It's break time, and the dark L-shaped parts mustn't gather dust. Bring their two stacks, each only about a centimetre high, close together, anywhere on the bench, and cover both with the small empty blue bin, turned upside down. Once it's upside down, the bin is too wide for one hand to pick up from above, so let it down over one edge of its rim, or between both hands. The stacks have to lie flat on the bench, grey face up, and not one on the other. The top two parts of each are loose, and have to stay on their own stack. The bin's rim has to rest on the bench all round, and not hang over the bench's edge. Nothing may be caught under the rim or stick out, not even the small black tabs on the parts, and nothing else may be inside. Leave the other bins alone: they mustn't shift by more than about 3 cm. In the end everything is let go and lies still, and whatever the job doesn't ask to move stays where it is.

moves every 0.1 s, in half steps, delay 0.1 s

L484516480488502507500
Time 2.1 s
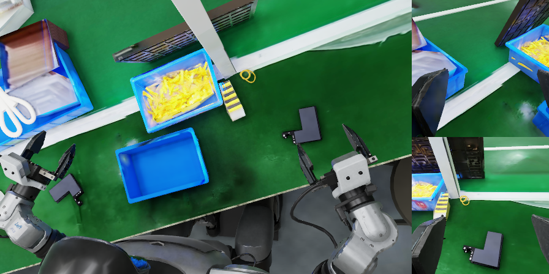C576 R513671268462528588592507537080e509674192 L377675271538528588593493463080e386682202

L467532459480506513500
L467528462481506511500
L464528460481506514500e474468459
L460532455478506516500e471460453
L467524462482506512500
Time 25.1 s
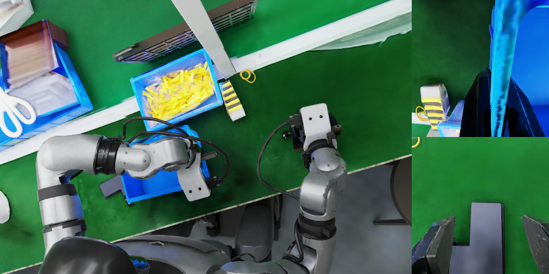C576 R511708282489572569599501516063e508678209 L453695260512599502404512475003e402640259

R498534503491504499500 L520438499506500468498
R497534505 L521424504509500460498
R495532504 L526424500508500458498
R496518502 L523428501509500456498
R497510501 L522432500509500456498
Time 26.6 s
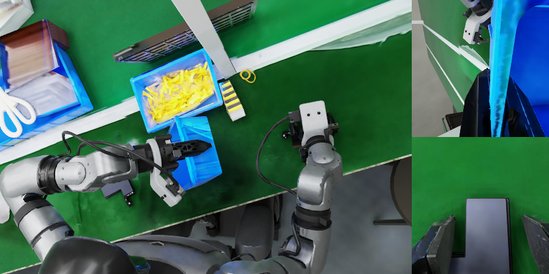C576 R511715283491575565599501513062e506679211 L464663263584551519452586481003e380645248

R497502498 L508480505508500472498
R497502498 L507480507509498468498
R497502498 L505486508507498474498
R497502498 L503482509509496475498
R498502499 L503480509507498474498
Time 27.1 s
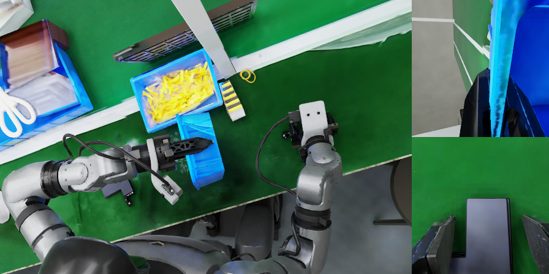C576 R511715283491575565599501513062e506679211 L466660264593530522473595484003e378650244

R498502499 L503480509506496473498
L503484507506498483498
L502490501505498492498
L500496500e501510498
hold
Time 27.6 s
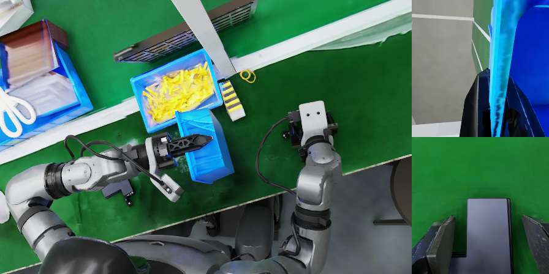C576 R511715283491575565599501513062e506679211 L466657265596516524487598488003e377652243

L501496498
L500496500
L501498498
hold
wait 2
Le506528494
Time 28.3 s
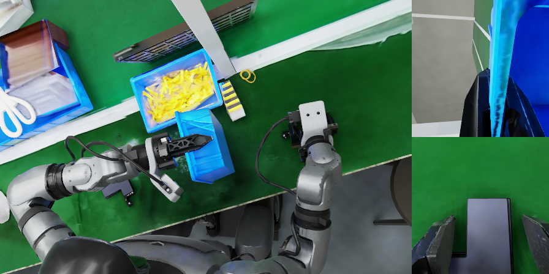C576 R511715283491575565599501513062e506679211 L466657265596516525487598488003e377654242

Le513556487
L500494500e522574481
L497488508e529570481
L497488508e532562483
L497492505
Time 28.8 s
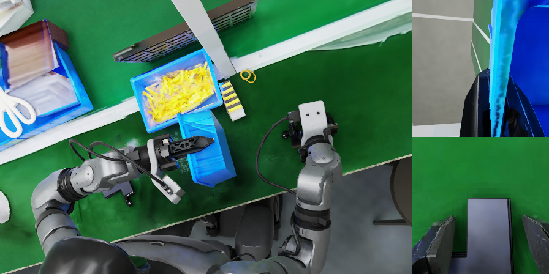C576 R511715283491575565599501513062e506679211 L467658265596515524488598486003e381665239

L497496505
hold
hold
L500502496
L500502496
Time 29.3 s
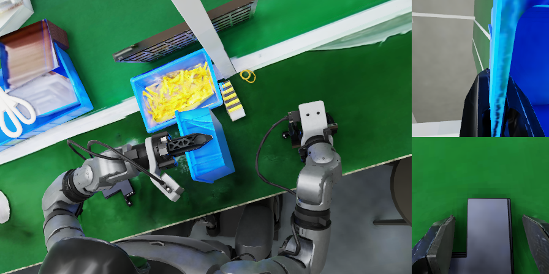C576 R511715283491575565599501513062e506679211 L466657266596516525487598488003e382669237

L500500496
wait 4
R501502498500500500466 L480496494504500486498
R501502498500500500466 L459490490511496472498
R503502499500500500479 L442488484517494463498
R504502498500502500494 L439478480522494462498
R504502498500502500494 L440480475523496465498
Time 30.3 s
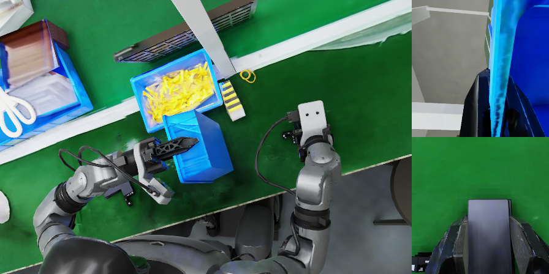C576 R510715283490575566599501514035e506679211 L458658264595501530502600492003e377670228

R504502498500502500494 L438484474522496466498
R502494497 L435492475518494471498
R502486497500500500504 L434494474516494475498
R477486480500484500500 L434494474514492478498
R455486466500468500490 L436494473512492482498
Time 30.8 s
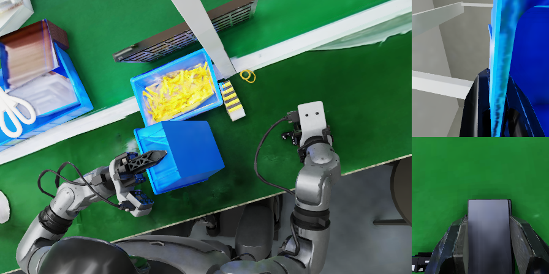C576 R510715282490576565599501514035e506679211 L444657259591477534522597506003e370667212

R459486476503470499490 L457494482508496488498
R444486480504466500504 L455494481505496492498
R432486480506460502500 L448496478505492492498
R419486474506452502500 L435500472500488496498
R416486475506450502490 L433492471502488497498
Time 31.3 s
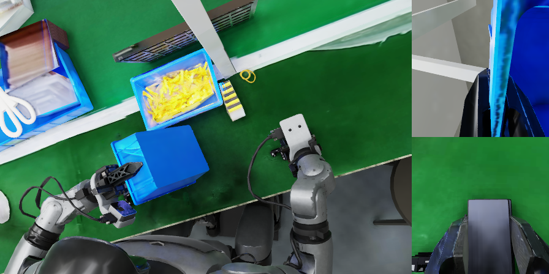C576 R499715275476577559593501537035e508677205 L432658254587469539528595512003e368661200

R415486476506450502490 L433490471500488500498
R414486478506448502504 L431488470502488501498
R416488479507448500500 L430488469498486503498
R415488481507450500490 L431488467497484505498
R415488481507450500490 L430488464492482509498
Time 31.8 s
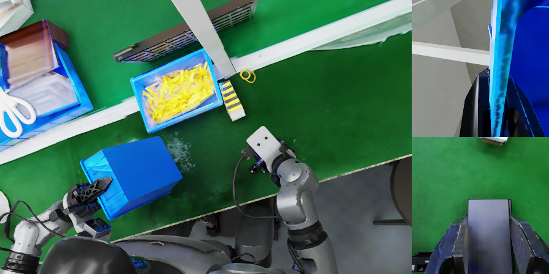C576 R481714268455576547574503567035e510675204 L417657247583472548524596514003e369652187

R415488481507450500504 L428488463489482510498
R417488482507448500500 L427490462485482512498
R415490484506448502490 L427490462484480514498
R415492484504450500490 L426492460479478518498
R419496481503452499504 L424494458476478518498
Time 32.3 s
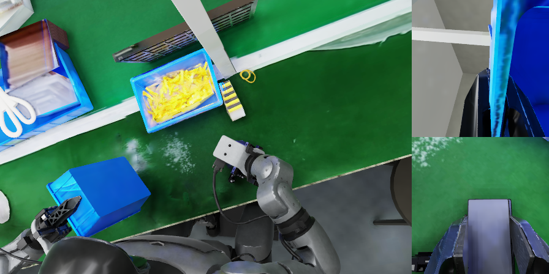C576 R463713263440575528545502589035e510675211 L402655239578486561512599508003e375643176

R417494482503450499500 L449494472484486511498
R417496482504450500490 L473496487491492503498
R417496482503450502490 L491496496
R418496480502452501504 L491498499495496497498e501476503
R418496483502452501500 L491498499497496498498e500474504
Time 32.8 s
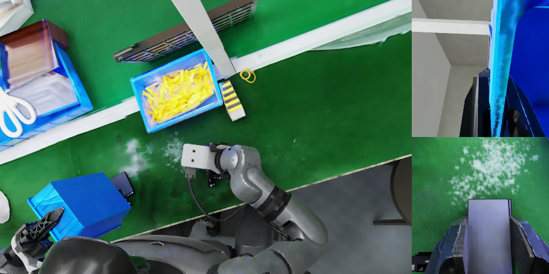C576 R445713259434575506511502599035e505676223 L395654235574496567504600501003e377638173

R420496484503452502490 L493500500
R420498487503452502490 L494500498498496496498
R422498488504452500504 L496500500496496495498
R427496488503456502500 L496500500495496497498
R439496492502464501490 L496500500495496497498
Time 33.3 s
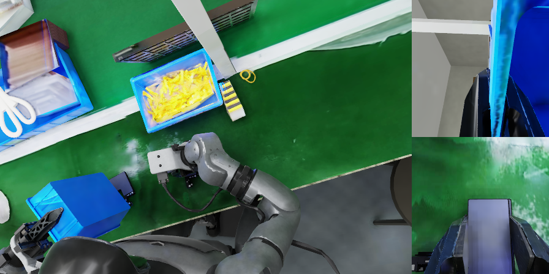C576 R427713255436575483476502597035e493675235 L395654234575497567504600501003e377636174

R448496495502472501490 L494500498495496497498
R468494501503482502504 L493498500498494496498
R475492503505490503500 L493498500498496496498e501480503
R473490504504496505500 L493498500498496496498e500478504
R469490504504498505490 L496500500495496497498
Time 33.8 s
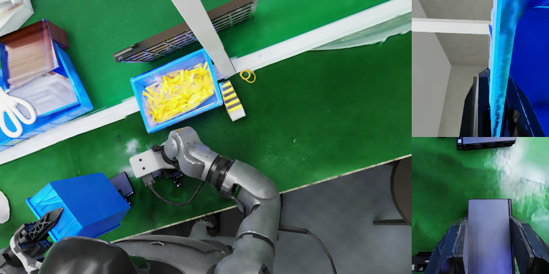C576 R419714252440575472461503592035e484673240 L395654235575497566504600501003e377635174

R472490506505498503504 L494500498497494498498
R478488508 L494500498496494495498
R480490506 L493500500498494496498
R480490506 L493500500496496495498
R477490506502500504490 L493498500498496496498
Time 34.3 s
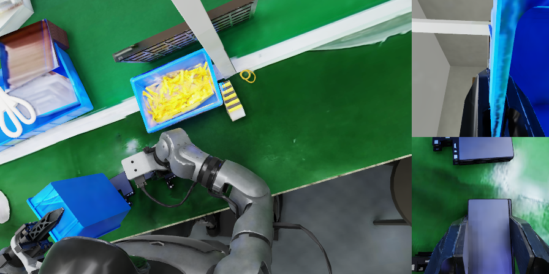C576 R414714252441575472460503592035e480673240 L395655234575497566504600501003e377633174

R484488506502500504504 L493498500497496498498
R490490508 L493500500497494498498
R495490508 L493500500497494498498
R495488508505500503490 L493500500497494498498
R495490508503500502504 L493500500496494495498
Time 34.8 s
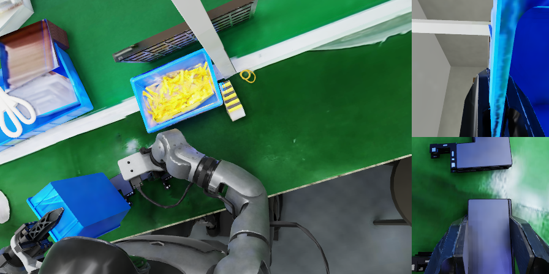C576 R412714251440575472460503592035e479672241 L395654235575497566503600501003e377634174

R495490508 L493500500496496495498
R495490508 L493500500496494495498
R495490508 L493498500497494498498
R495490508 L493498500497494498498
R496490507 L493498500497494498498
R496490507504498505490 L493498500498496496498
R496490507504498505504 L493498500496496495498
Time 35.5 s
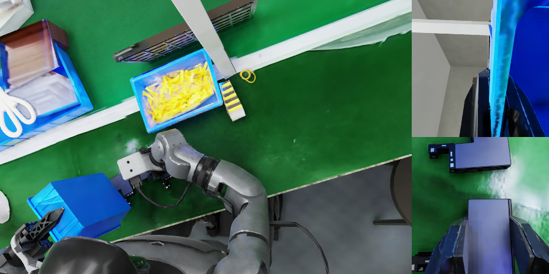C576 R412714252441576472461503592035e478672241 L395655235575497566503600501003e377633174

R496490507 L491498499496494495498
R496490507 L493500500495494497498
R496490507502500504490 L493500500497494498498
R496490507 L491500499497494498498
R496490507502500504504 L491498499498494496498
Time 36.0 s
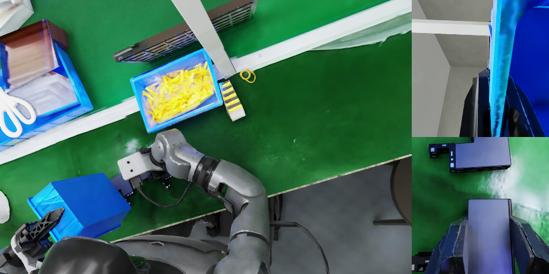C576 R412714252440575472460503592035e478672241 L395655235575497566504600501003e377633174

R496490507 L493498500498494496498
R482490505503494502500 L493500500495496497498
R471490505503490502490 L493500500495496497498
R467492500502490501490 L493500500497494498498
R472494496499492502504 L491500499497494498498
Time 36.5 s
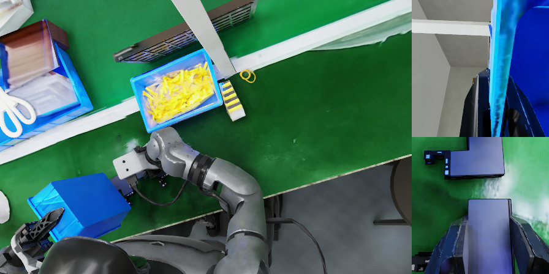C576 R409713252441575472458501591035e476671242 L395654234575497566504600501003e377633174

R475496494 L491500499497494498498
R477496492 L493500500495496497498
R483498494502498501490 L493500500495496497498
R486500496 L493498500498494496498
R491500499503498502504 L491498499498494496498
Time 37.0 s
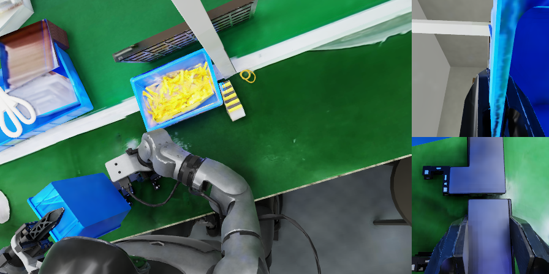C576 R405714251442575469456503590035e471670242 L395655234575497566504600501003e377633174

R493498500 L491498499497494498498
R494496501 L493500500497496498498
R494496501501498503490 L493500500497496498498
R496496500502500501514 L493500500495494497498
R496496500500500500509 L493500500495494497498
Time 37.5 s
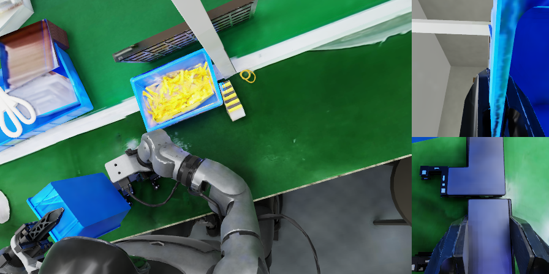C576 R405714251441575469455501589037e471670241 L395654234575497566504600501003e377633174

R497496501500500500506 L493500500497494498498
R497496501 L493498500498494496498
R497496501 L493498500498496496498
R497496501 L493500500498496496498
R497496501502500501506 L491500499498494496498
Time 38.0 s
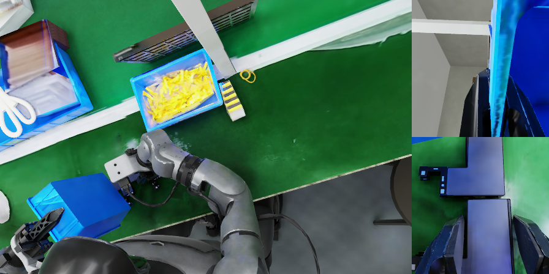C576 R405714251441575470455501589045e471670241 L395654235575497566504600501003e377633174

R497494501502500501506 L491500499495494497498
R497496501 L493500500495494497498
R497496501 L493500500495494497498
R497496501 L493498500498496496498
R497496501 L493498500498496496498
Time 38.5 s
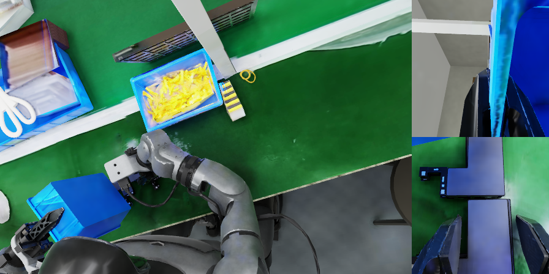C576 R405714251442575470456501590050e471670241 L395655234575497566504600501003e377633174

R497488501 L491498499497494498498
R497482501 L491500499495494497498
R497462501 L493500500495494497498
R496444502 L493500500495496497498
R519432503498504511500 L493500500497494498498
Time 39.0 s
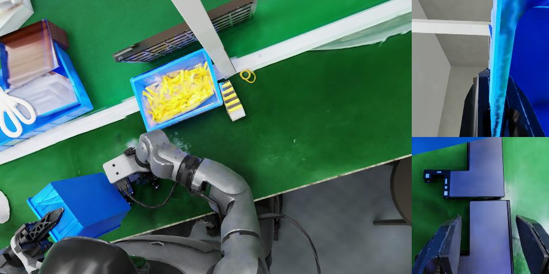C576 R405711251442576470456501590050e473670242 L395654234575497566504600501003e377633174

R543432504495510518500 L491500499497494498498
R564442503493516526509 L491500499497494498498
R564446501494516532509 L493500500495496497498
R561454501497514531505 L493500500495496497498
R560454503499514531506 L493500500495496497498
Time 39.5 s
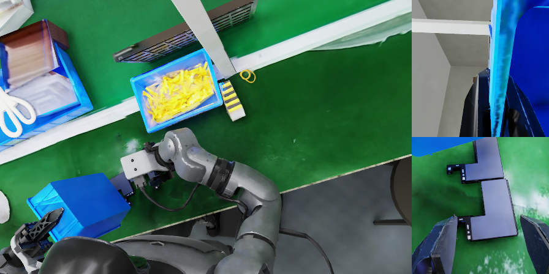C576 R418703252431567474466501594058e487673238 L395654234575497566504600501003e377633174

R562454504499514531506 L491500499497494498498
R562456507498514529500 L493500500497494498498
R563456510498514529506 L493500500497494498498
R567456510498516532506 L493500500497494498498
R567458510499516531500 L491500499496494495498
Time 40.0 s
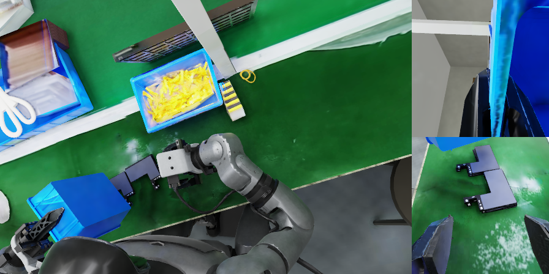C576 R432697252417552481478500598067e501676227 L395654235575497566503600501003e377633174

R569456511499516531506 L493500500496496495498
R571458512500514529506 L493500500496496495498
R569462511500514526500 L493498500497496498498
R547470509501510517500 L493498500497494498498
R540474509502510516505 L491498499497494498498
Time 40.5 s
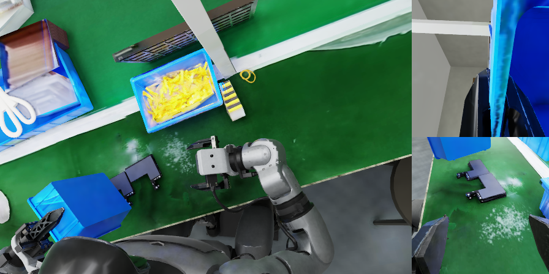C576 R447691253407535490490501599075e509676216 L395654234575497566504600501003e377633174

R536478507500508514505 L491500499497494498498
R539480506500508514500e522484484 L491500499497494498498
R533482504500508512500e524480489 L493500500497494498498
R527484503500506512500 L493500500495494497498
R518486502498504511500 L493500500495494497498
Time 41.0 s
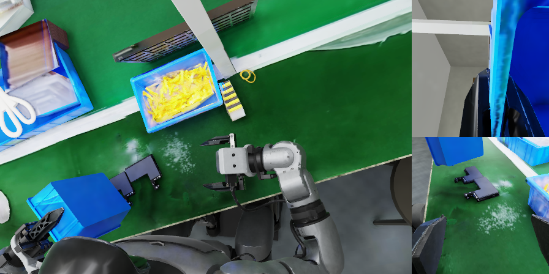C576 R454688254404527495495501600079e512673212 L395654234575497566504600501003e377633174

R518488505499504509500 L493500500496496495498
R521488504500506507500 L493498500498496496498
R521488504500506507500 L491500499498496496498
R519488503501504506500e517484496 L491500499497494498498
R512490503e517484499 L491500499497494498498
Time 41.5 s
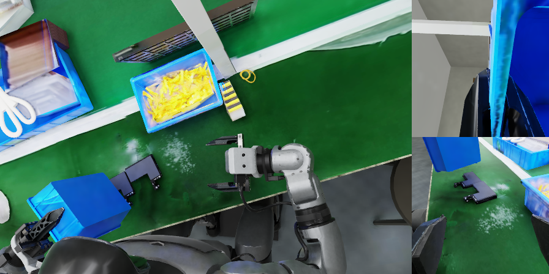C576 R457687254403522498498503600079e513673210 L395654234575496566504600501003e377633174

R507494500 L493500500495494497498
R500492500 L493500500495494497498
R503494502 L493500500495494497498
R503494502 L491498499498494496498
R502494501 L491498499498494496498
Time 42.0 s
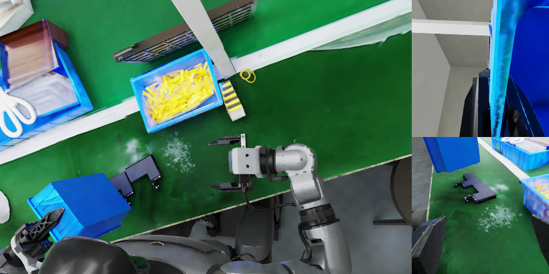C576 R458686254402522498499502600079e515671210 L395654234575497566504600501003e377633174

R502494501 L491500499497494498498
R502494501 L493500500497494498498
R502494501 L493500500495494497498
R502494501 L493500500495496497498
R502494501 L493500500496496495498
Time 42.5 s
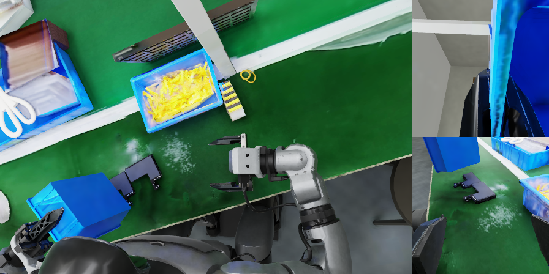C576 R458686254402522498499503600079e515671210 L395654234575497566504600501003e377634174

R502496501 L493500500498496496498
L491498499498494496498
L491500499497494498498
L491500499495494497498
L501500506501500491498
L510498511507506485498
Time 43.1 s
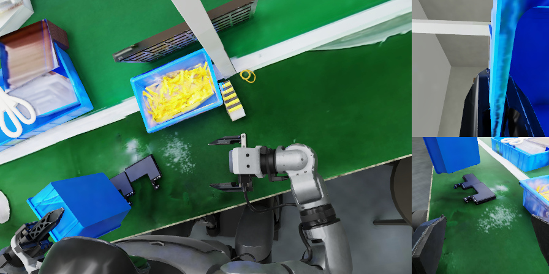C576 R458686254402521498499502600079e515671210 L395654234575496566504600501003e376634175

L520498517511510479498
L523500520511512479498
L528502523510512478498
L529504526510512478498
L530506527509510475498
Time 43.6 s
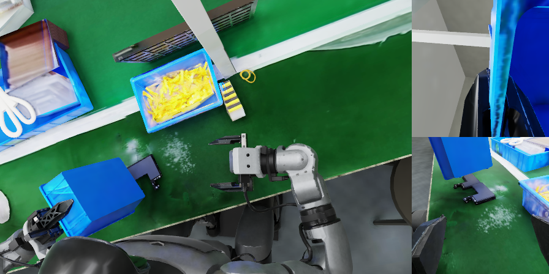C576 R458686254402521499499502600079e515671210 L401654239581480555516598512003e372641180

L528508527506510475498
L517508518500506481498
L512512515499504483498
L510512514499504483498
L511512512501506484498
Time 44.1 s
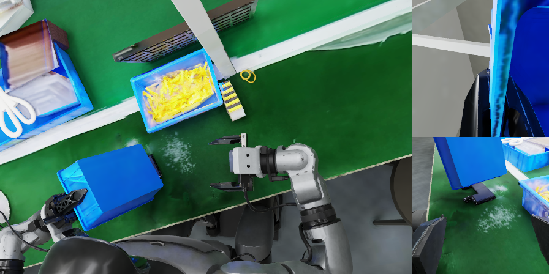C576 R458686254402521499499502600079e515671210 L407655244582466546530594517003e368648187

L507514507498504489498
L505516508498504489498
L506516506499504487498
L506516506499506487498
L504518505497506486498
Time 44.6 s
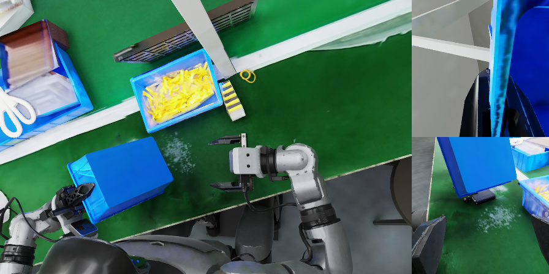C576 R458686254402521499499502600079e515671210 L410658246581457540538591520003e368654192

L501514503497504491498
L498512499494502494498
L497506498493500496498
L498502499496498495498
L497500501496498495498
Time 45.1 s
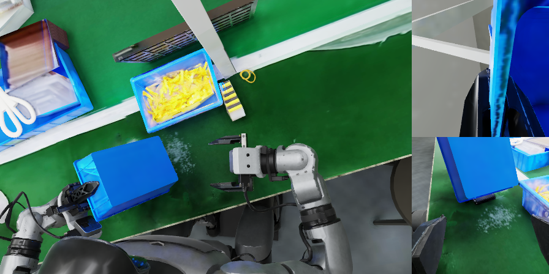C576 R458686254402521499499502600079e515671210 L411660246581455537541589519003e368657194

hold
hold
hold
L501514498
L504528498
L504538498
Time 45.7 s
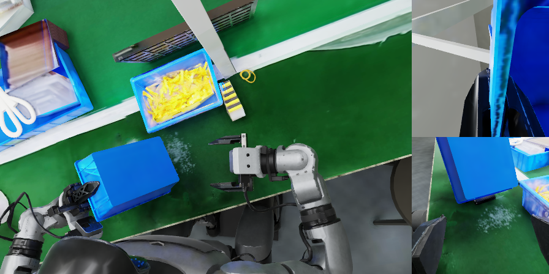C576 R458686254402521499499502600079e515671210 L411661246580453538543588518003e368657194

L505540496
L504534498
L502528497
L499516497
L499510497
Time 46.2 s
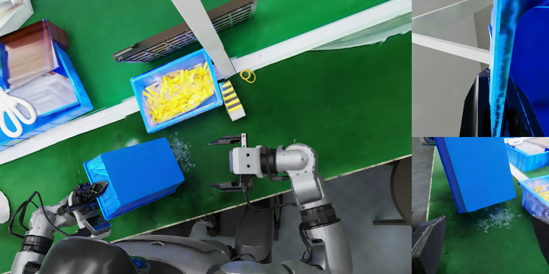C576 R458686254402521499499502600079e515671210 L412667246580453538543588518003e370662195

hold
hold
L500500500497500501519
L500498500496500502519
L498500499491500518525e495482490
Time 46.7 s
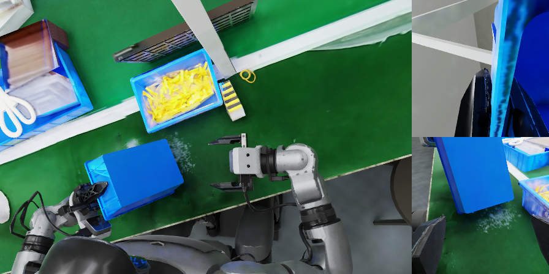C576 R458686254402521499499502600079e515671210 L411667246580453538543588518013e370661195

L497504498484502532513e488460485
L497502498480502542518
L497500501479502544512
L501498503482500543517
L501500506482498543512
